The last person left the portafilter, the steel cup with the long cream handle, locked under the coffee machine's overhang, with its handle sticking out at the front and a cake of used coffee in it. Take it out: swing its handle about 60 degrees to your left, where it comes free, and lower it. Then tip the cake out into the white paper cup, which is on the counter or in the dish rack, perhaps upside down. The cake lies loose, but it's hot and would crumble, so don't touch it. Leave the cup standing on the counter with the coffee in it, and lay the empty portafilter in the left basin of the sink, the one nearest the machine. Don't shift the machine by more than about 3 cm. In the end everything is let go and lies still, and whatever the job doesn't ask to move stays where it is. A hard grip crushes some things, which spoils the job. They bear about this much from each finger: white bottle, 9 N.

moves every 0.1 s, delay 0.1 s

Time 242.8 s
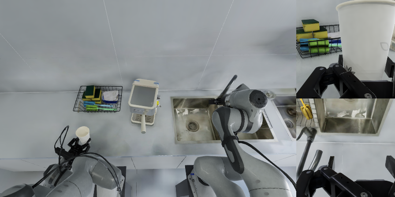C557 R604703372500586550400502496088e591662221 L394772344540508591592500460066e400661233

L500524500
L500515499500501500500
L501512500
L501512500
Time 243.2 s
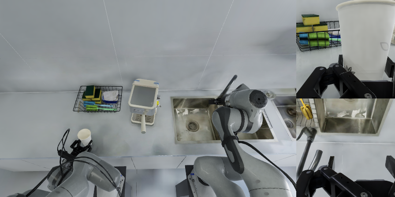C557 R604703372500586550400502496088e591662221 L394780344539506592592500461066e392672228

L500512499
L500510500
L501508500501501499500
L500506498
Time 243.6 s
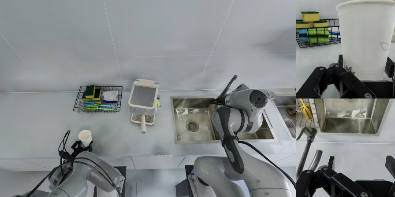C557 R604703372500586550400502496088e591662221 L394783344539506592592500461066e390676227

L498505495
L497504494
L499502496
L501502498
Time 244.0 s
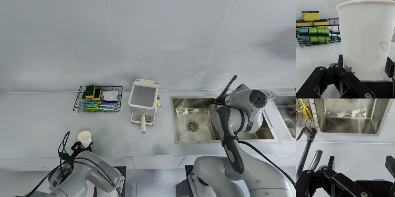C557 R604703372500586550400502496088e591662221 L393785342539505592592500461066e389678227

L502501499
L502501499
hold
hold
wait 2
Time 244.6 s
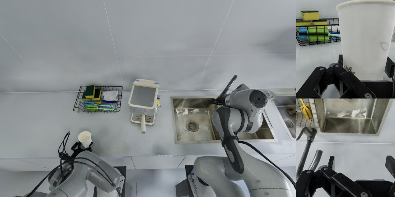C557 R604703372500586550400502496088e591662221 L394785342540504592592499460066e389678227

hold
L500501500500500500522
L500501500500500500522
L500501501500500500519
L499500501500500501511
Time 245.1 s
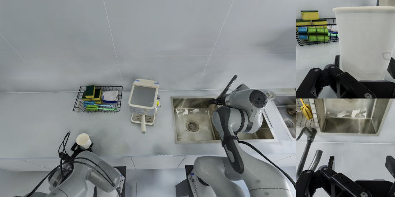C557 R604703372500586550400502496088e591662221 L394785342540505592592499460081e389678227

hold
hold
hold
hold
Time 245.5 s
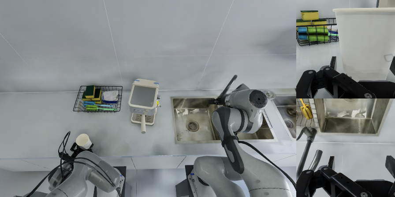C557 R604703372500586550400502496088e591662221 L394785342540505591592500460088e389677227

hold
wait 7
L494496487
L488492474
L484489464
